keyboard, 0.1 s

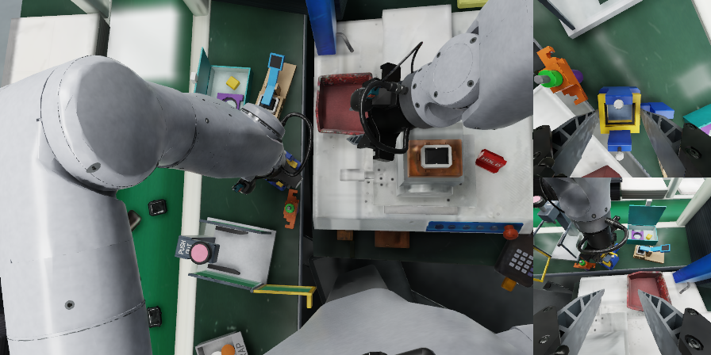R 1 674 181, -57 82 7, 12 0 99, 48. L -153 830 140, 0 100 -1, -80 0 60, 57. Camera 829, -21 97 14, 98 21 0

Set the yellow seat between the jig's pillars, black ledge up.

L> x41
